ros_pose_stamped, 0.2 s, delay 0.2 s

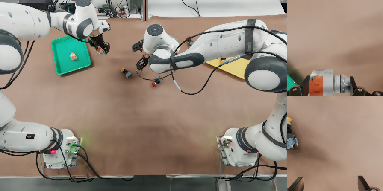R 463 7 98, 7 9 -99, 61 -79 -3, 84. L 582 315 106, -1 4 -100, -32 -95 -3, 61. Camera -50 21 934, 34 1 -94, 0 -100 -1
right_pose: {position: {x: 0.4632, y: 0.0066, z: 0.0984}, orientation: {x: -0.945, y: -0.321, z: -0.050, w: 0.033}}
right_gripper: {position: 0.0839}
left_pose: {position: {x: 0.5823, y: 0.3146, z: 0.1056}, orientation: {x: -0.986, y: 0.163, z: 0.008, w: 0.017}}
left_gripper: {position: 0.0609}

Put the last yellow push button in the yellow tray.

right_pose: {position: {x: 0.4550, y: 0.0795, z: 0.0958}, orientation: {x: -0.926, y: -0.372, z: -0.059, w: 0.024}}
right_gripper: {position: 0.0846}
left_pose: {position: {x: 0.5866, y: 0.3446, z: 0.1139}, orientation: {x: -0.988, y: 0.152, z: 0.002, w: 0.002}}
left_gripper: {position: 0.0201}
